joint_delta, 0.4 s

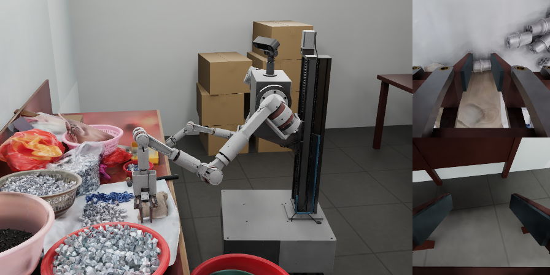R joints 112 -78 -87 -78 16 50 -7, 722 -399 -194, 77 0 -63, 0 -100 -1, 77. L joints -136 -65 81 -75 -12 125 -81, 594 700 18, 0 1 -100, 99 14 0, 26. Torso joints 344. Base. Head 32 38. Camera 362 2166 880, 0 -94 -34, -100 0 0

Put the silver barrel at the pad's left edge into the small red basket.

L444511515511497546503485 B500500500 E499500
